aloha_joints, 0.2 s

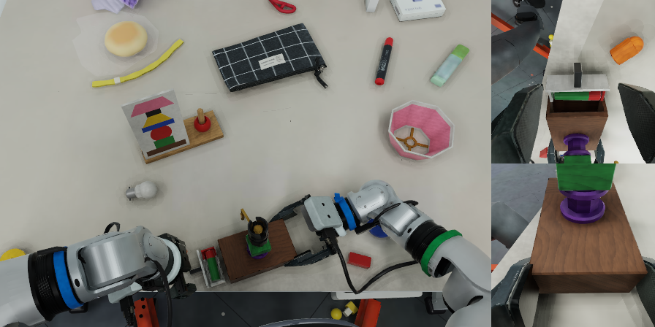R joints -48 -48 59 22 44 -17 71, 234 -54 20, -17 91 -38, 98 19 0, 70. L joints -81 74 -70 -41 108 -70 18, 207 107 52, 5 -25 -97, 99 17 1, 58. Camera 76 32 671, 43 -7 -90, -15 -99 0
[-1.406, 1.300, -1.220, -0.716, 1.879, -1.222, 0.316, 0.70, -0.834, -0.845, 1.037, 0.387, 0.772, -0.303, 1.237, 0.85]

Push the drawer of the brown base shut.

[-1.444, 1.304, -1.276, -0.713, 1.876, -1.185, 0.308, 0.70, -0.834, -0.845, 1.037, 0.387, 0.772, -0.302, 1.237, 0.70]
